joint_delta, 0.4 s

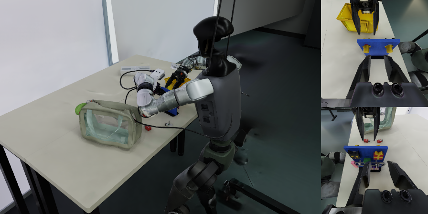R joints -43 -67 39 5 47 5 61, 284 -96 109, 11 87 -48, 99 -12 1, 37. L joints -64 43 -42 -4 -26 39 -68, 267 -9 122, -12 -73 -67, -99 16 0, 27. Camera -434 949 760, 51 -69 -52, -80 -60 0

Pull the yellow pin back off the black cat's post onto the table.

R601417473365542483428501 L553553542327445596558501
